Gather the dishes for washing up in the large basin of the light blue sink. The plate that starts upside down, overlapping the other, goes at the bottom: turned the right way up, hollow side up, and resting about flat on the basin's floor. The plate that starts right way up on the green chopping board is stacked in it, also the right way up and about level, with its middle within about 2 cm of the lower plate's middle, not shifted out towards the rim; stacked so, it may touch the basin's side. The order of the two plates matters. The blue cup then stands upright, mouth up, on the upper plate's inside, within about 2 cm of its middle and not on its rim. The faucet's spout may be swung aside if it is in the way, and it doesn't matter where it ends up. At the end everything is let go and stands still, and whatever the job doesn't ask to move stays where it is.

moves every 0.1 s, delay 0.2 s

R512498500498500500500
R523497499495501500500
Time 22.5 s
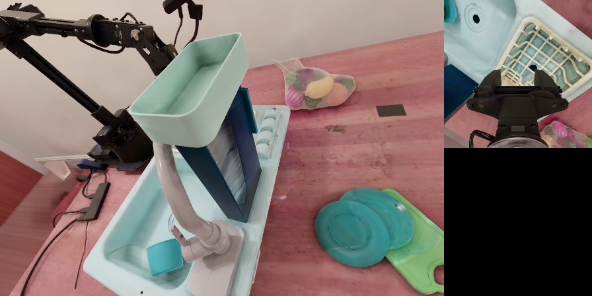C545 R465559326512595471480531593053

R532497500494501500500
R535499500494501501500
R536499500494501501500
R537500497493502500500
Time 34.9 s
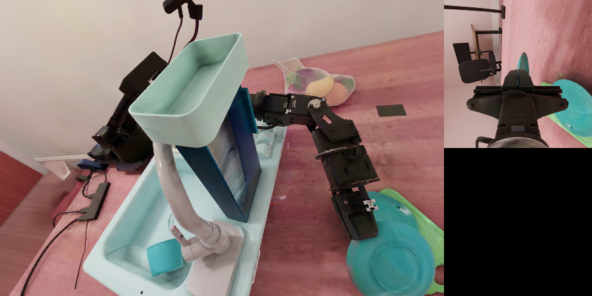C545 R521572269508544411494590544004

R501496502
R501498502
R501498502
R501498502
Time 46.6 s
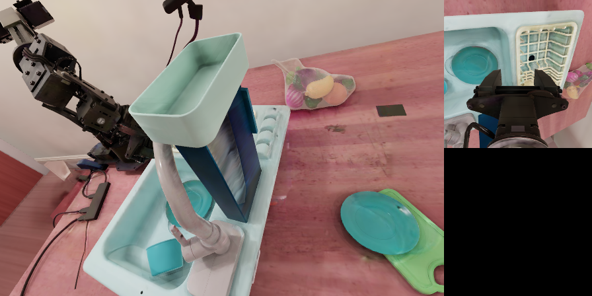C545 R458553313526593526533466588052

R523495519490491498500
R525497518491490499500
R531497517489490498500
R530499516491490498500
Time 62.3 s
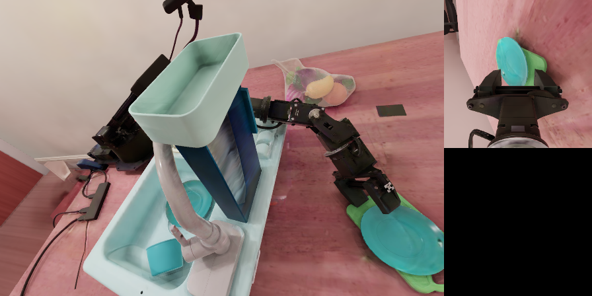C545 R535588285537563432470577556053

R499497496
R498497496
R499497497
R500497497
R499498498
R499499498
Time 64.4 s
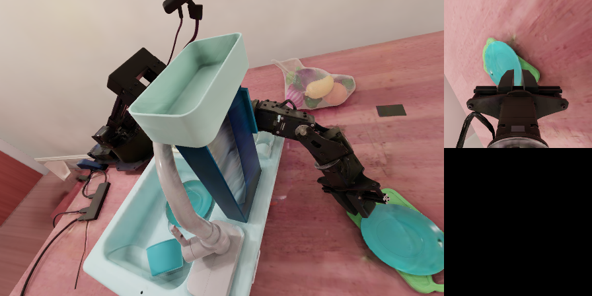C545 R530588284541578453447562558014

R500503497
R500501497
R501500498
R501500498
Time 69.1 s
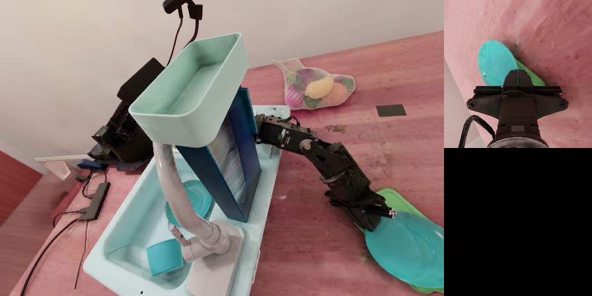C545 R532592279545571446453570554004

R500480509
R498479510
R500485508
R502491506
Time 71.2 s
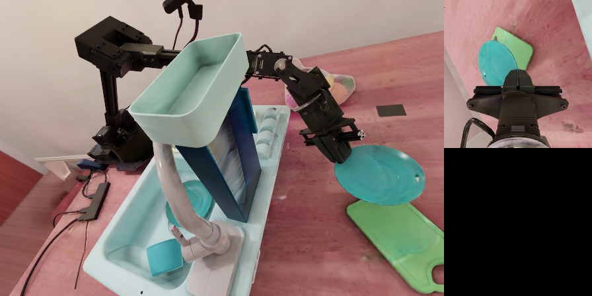C545 R525570300538578450449563559004

R481481528505500501497
R488488518504501501497
R487489518504500500497
R480489521505500501497
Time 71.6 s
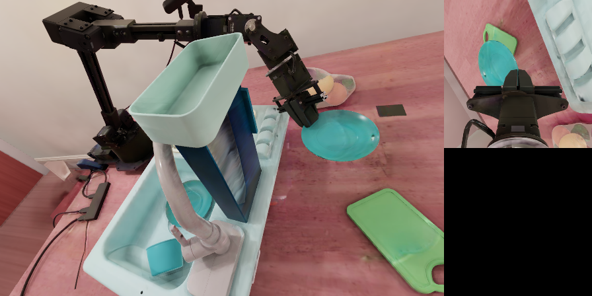C545 R517562313536582455447558563004

R475485525506500502497
R485487518504500500497
R484490516504500500497
R476492519505500501497
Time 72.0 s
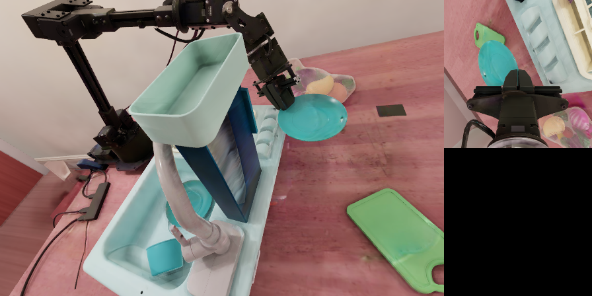C545 R509556322535585461446553566004

R472489523505500501497
R482489517504499500497
R480492514504499501497
R472494513505500502497
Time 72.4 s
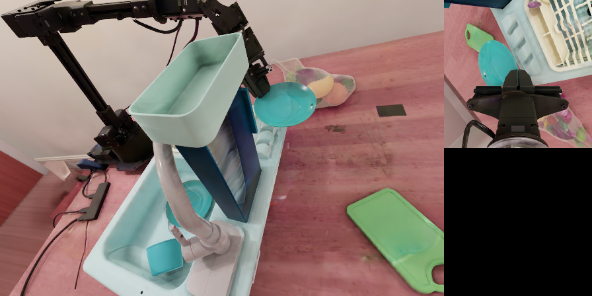C545 R500553329534588467445548568004

R468492516506499502497
R480492511503499500497
R478495504503501501497
R469498500504502502497
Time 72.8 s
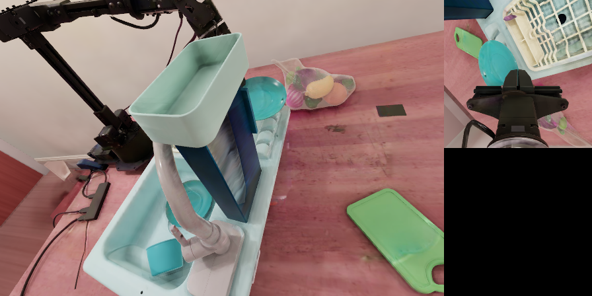C545 R490550334532590472443542571004

R463496498505503502497
R475495498504503501497
R477498489502504501497
R472501483501504501497
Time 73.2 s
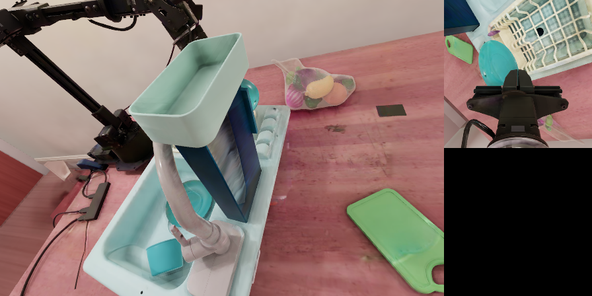C545 R478549335529593476443537574004

R466501479501506501497
R478500485501505500497
R483502481499504500497
R481506474498505500497
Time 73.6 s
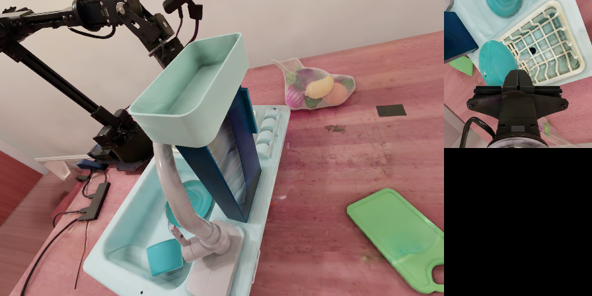C545 R469550330527593476445535576004

R477507469498507499497
R486504479499505499497
R488508480500505500497
R487515475500504501497
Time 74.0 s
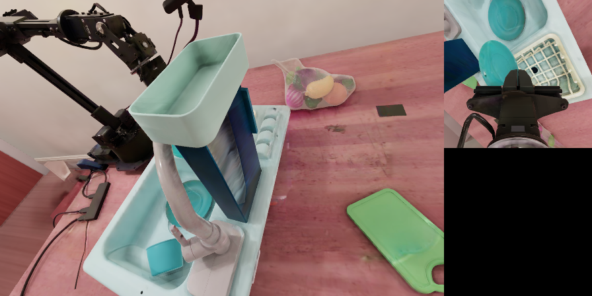C545 R460552320523593472449536578004

R483519471500505502497
R488514479500505502497
R491515484501504502497
R493516486
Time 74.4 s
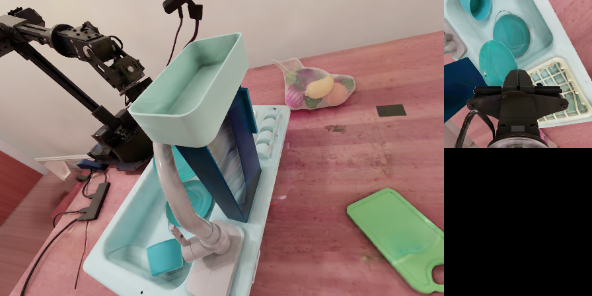C545 R456556313522593470450537578004

R493517487503502502497
R494514489503503501497
R495512491502502501497
R497509494
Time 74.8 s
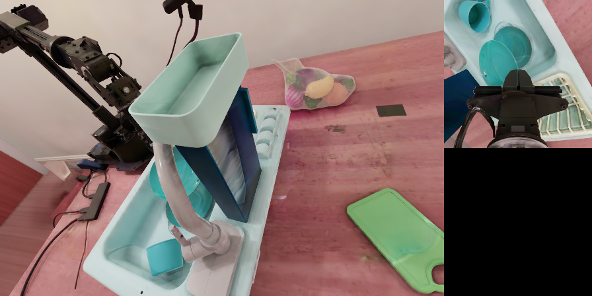C545 R453560308520593470450536579004

R498508494
R497509494
R497509493
R497509494
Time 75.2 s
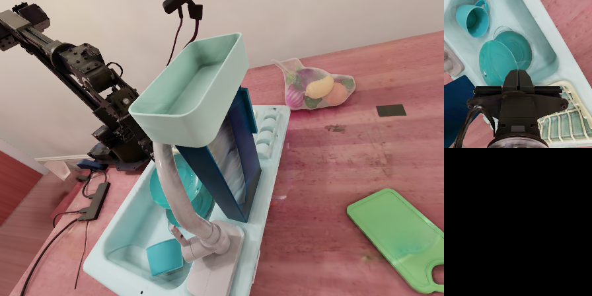C545 R452563306520594471450535579004

R497508494
R498506496
R499504497
R500503498
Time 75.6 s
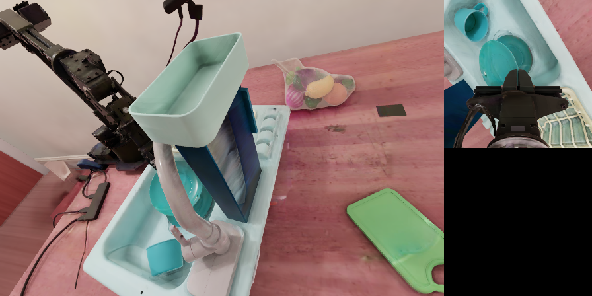C545 R451565304519594471450535579004

R500503498
R499503498
R499503498
R500502499
hold
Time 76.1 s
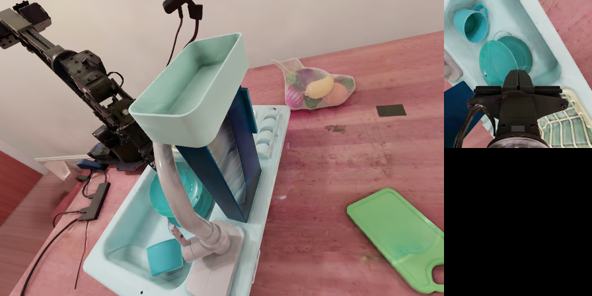C545 R451565304519594471451535580004

hold
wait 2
R500506498501501501497
R501511497503502503497
R500509498503501503497
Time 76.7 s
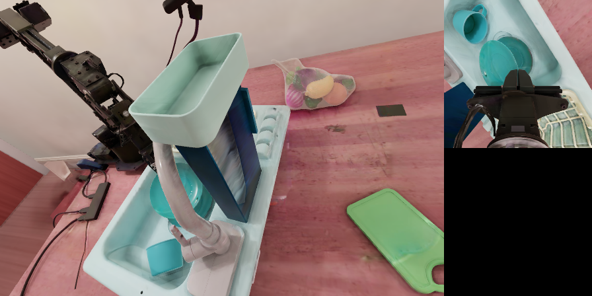C545 R451566304519594472451534580004

R500508499
R500507498501501501497
R501508498
R500508498501501502497
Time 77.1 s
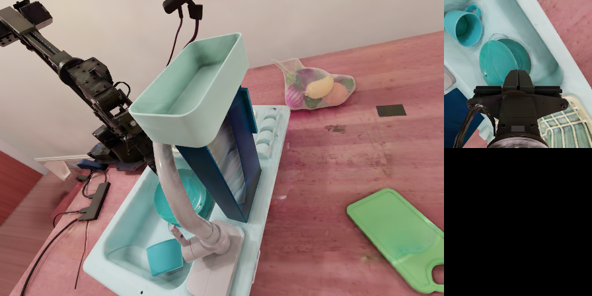C545 R451570303516595474451530582004

R500506498
R499507499
R499507498499500501497
R499504499
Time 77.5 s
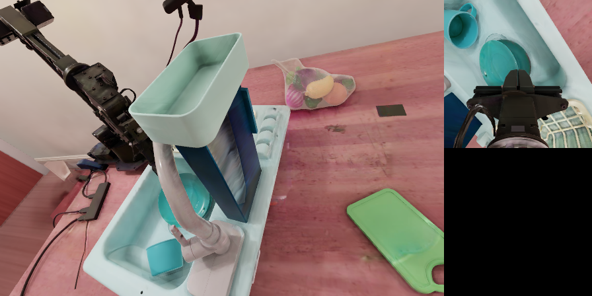C545 R452572303515596476451529582004

hold
hold
hold
R500500499500500500540
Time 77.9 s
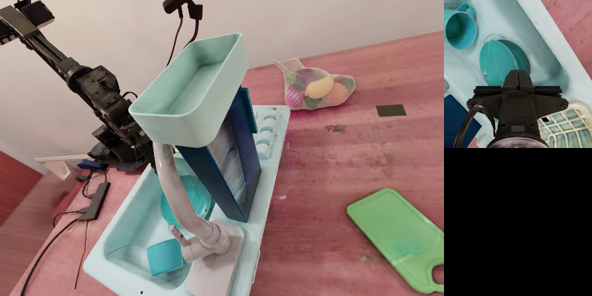C545 R452574303515596476452529583004

R501499499499499500540
R501500498500499500540
R502501496500499500520
R502501496499499500507
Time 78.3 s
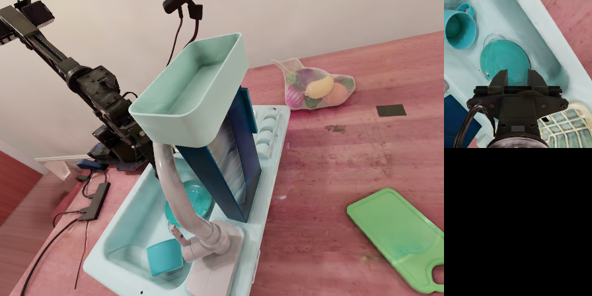C545 R452574303515596476452529583046

R502501497
R502499498
R502499499
R502498499
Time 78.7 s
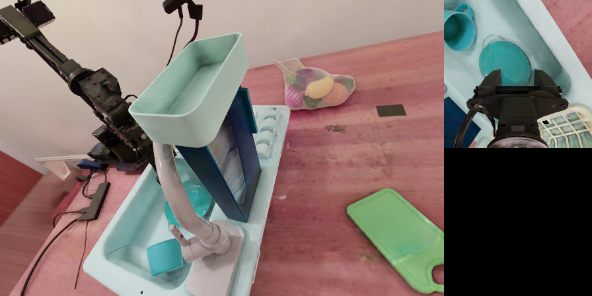C545 R452575302514596476452528583052

R501498498
R501499499
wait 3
R502495497497502499500
R504492494494504499500
R504489488490507497500
R503488483487509496500
R500490479488511497500
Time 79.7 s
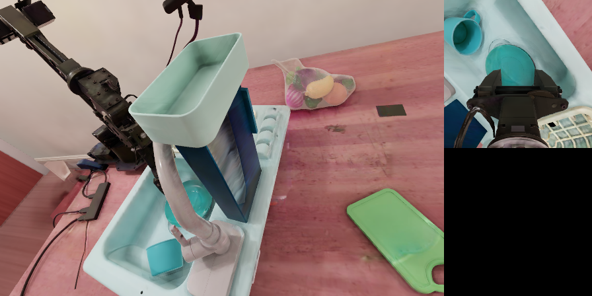C545 R452573298513594467458535584052

R497491477488512497500
R497490475487512496500
R498493476489511496500
R499497486494507498500
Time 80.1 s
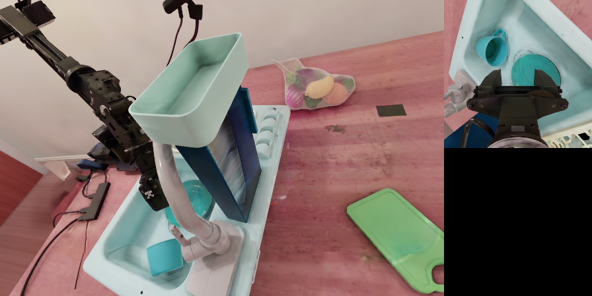C545 R452568289510585448474553581052

R498498488494506498500
R498497486493507498500
R498498486494507498500
R498499490496505498500
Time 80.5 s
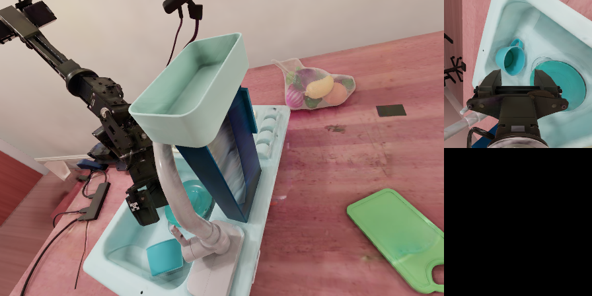C545 R451567282507578438485563577052

R497500493497504499500
R498500492496505499500
R498500492496505499500
R498501493496504499500
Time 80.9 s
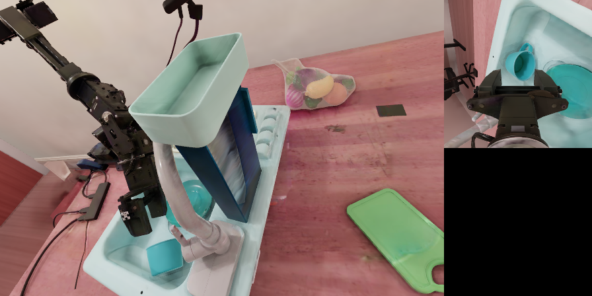C545 R451566278505573432492568573052

R497501493496505499500
R497500493497505499500
R498501496499503500500
R498501498
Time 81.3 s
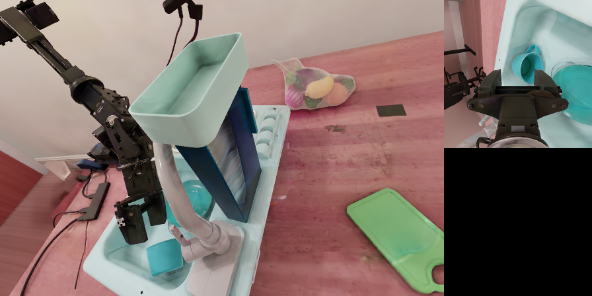C545 R451566275503570428497572570052

hold
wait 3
R500505495
R501509492499501499500
R501511491
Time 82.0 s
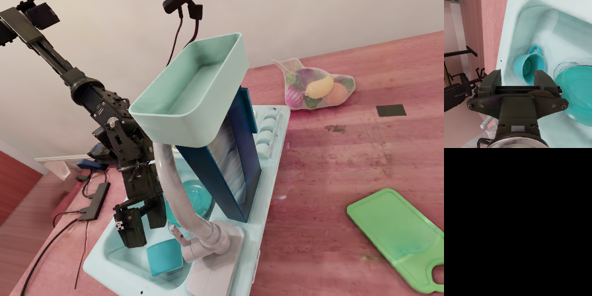C545 R451566274502569428498572569052

R501507495
R501505496
R501505495
R501506494
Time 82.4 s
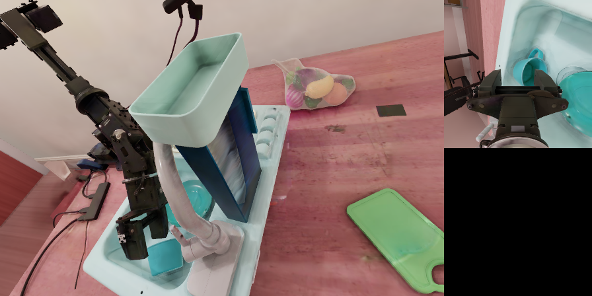C545 R451569271501569427499573569052

R501506495
R501505495
R501505495
R501504497
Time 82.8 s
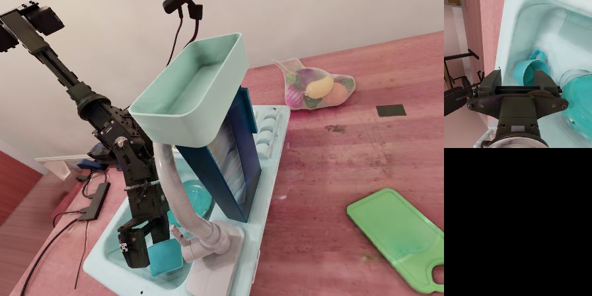C545 R451571269500569427498573569052

hold
hold
hold
hold
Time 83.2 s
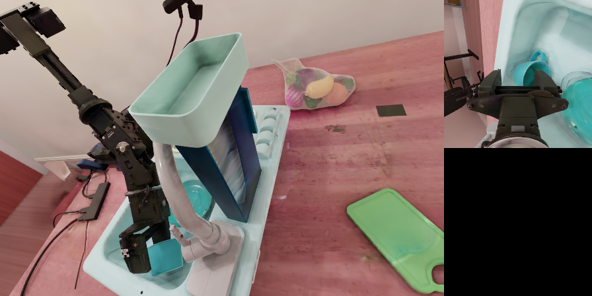C545 R451573268500569427499573569052

hold
hold
R500499500500500500460
R499500500500500500460
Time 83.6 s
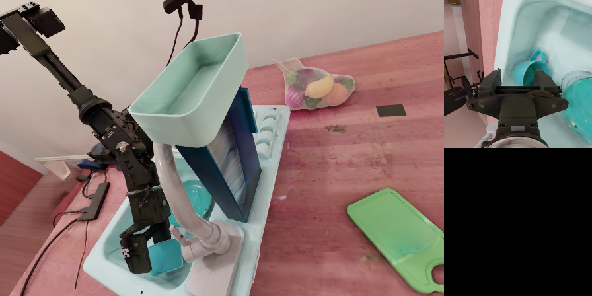C545 R451573268501569427499573569052

R500500500500500500461
R500500501500500500480
R500500501500500500493
R500500500500500500493
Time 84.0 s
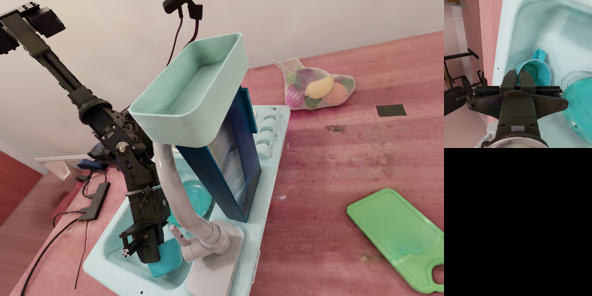C545 R451573268501569427499573569007

R500500500500500500494
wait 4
R499498501
R498496501501501499494
R499493501
R499492500
R499487500
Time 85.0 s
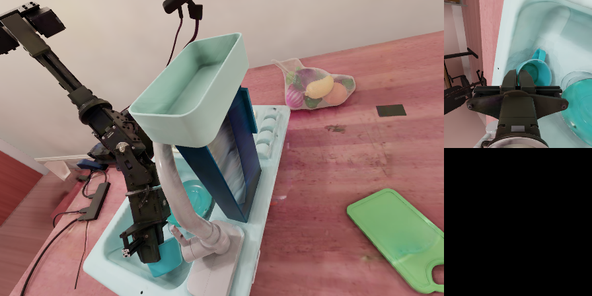C545 R451573268501569428497572569007

R500481500
R500473499
R499468499
R500478500
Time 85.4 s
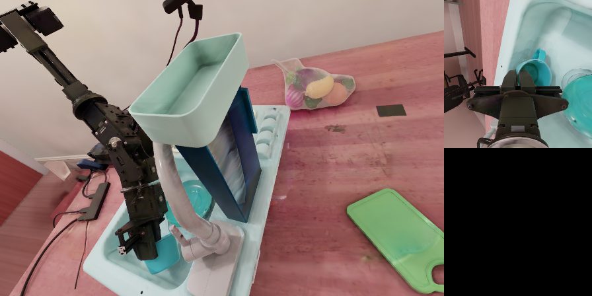C545 R451568269501570429496571570007

R500490500
R499496500
R499497500
R499497500
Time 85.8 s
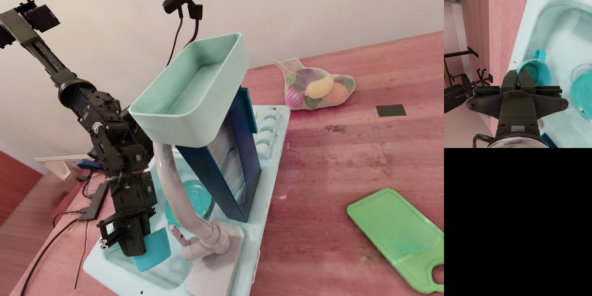C545 R451563268502569428497572569007

R499497500
R499498500
R499498500
hold
hold
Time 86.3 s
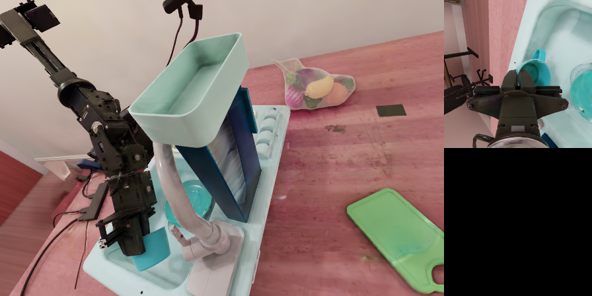C545 R451562268502569428498572569007

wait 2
R502499504502503499494
R503498508504505498494
R503497511507508497494
R501497513510512496494
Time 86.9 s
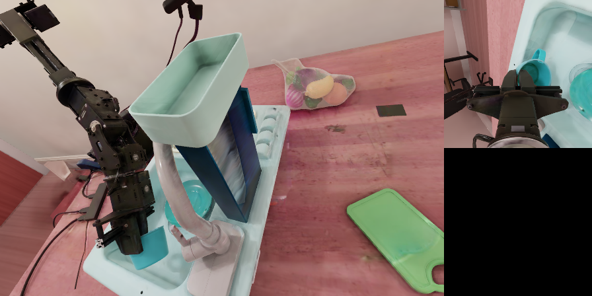C545 R450562269499571430502570571007

R502498514511513496494
R502499513511512496494
R501501510510510497494
R501502507507507498494
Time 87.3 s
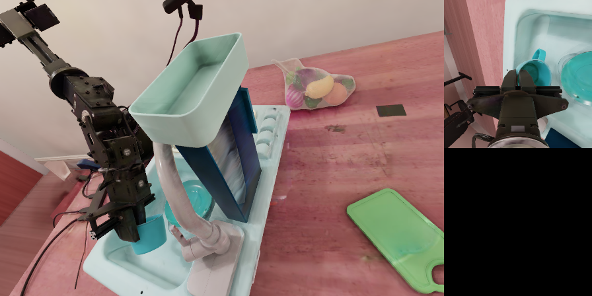C545 R449561274490581442520558579007

R500502505506506499494
R499503505507507499494
R500504508510510498494
R501505510513513497494
